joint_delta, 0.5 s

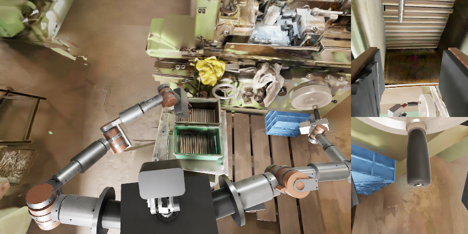R joints -154 14 125 -82 12 30 48, 432 -969 36, 63 -57 -52, -17 -76 62, 67. L joints -152 -112 146 -52 -46 74 -156, 494 -153 226, 7 -46 -88, 99 -7 11, 33. Camera -108 -32 1304, 46 -3 -89, -10 -99 -2

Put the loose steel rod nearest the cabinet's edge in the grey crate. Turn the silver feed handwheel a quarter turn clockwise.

done
